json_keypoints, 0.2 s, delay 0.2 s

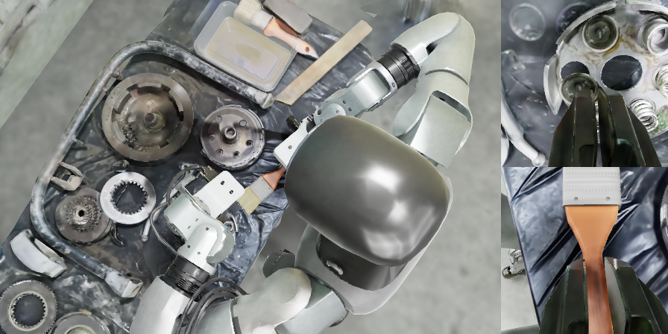R 134 -37 19, 13 63 -76, 98 -22 -1, 10. L 192 134 42, -2 -1 -100, -99 17 2, 3. Camera 97 116 930, 9 -12 -99, -80 -60 0
{"right": {"points": [117.7, -112.5, 110.6, 119.3, -33.7, 18.9, 148.5, -40.1, 18.8]}, "left": {"points": [194.5, 136.0, 161.8, 181.2, 136.3, 42.0, 203.5, 132.4, 41.6]}}

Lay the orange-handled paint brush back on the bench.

{"right": {"points": [117.7, -112.5, 110.7, 124.1, -34.7, 19.0, 143.6, -39.0, 18.9]}, "left": {"points": [197.1, 137.1, 161.9, 186.0, 139.1, 42.0, 205.7, 136.0, 41.8]}}
